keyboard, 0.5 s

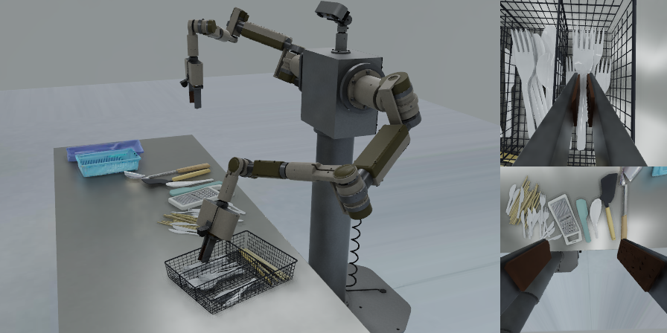R -220 496 2114, 1 100 1, -31 -1 95, 84. L -141 823 1444, -33 91 -27, -64 0 77, 7. Camera 878, 0 34 94, 100 0 0

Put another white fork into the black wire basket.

L> f4 z14
